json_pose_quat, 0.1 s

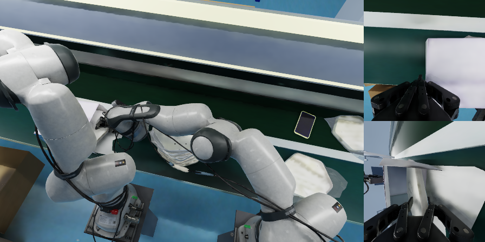R 297 529 40, -17 80 -58, 12 -56 -82, 46. L 279 809 107, -16 -1 -99, 5 -100 0, 0. Camera -116 1 1003, 50 12 -86, 23 -97 0
{"right": {"position": [0.297, 0.529, 0.040], "rotation": [0.458, -0.883, -0.091, 0.050], "gripper": 0.046}, "left": {"position": [0.279, 0.809, 0.107], "rotation": [0.002, 0.996, 0.026, -0.083], "gripper": 0.000}}

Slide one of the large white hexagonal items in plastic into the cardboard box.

{"right": {"position": [0.298, 0.490, 0.043], "rotation": [0.416, -0.903, -0.094, 0.046]}, "left": {"position": [0.280, 0.810, 0.105], "rotation": [0.001, 0.996, 0.027, -0.084]}}
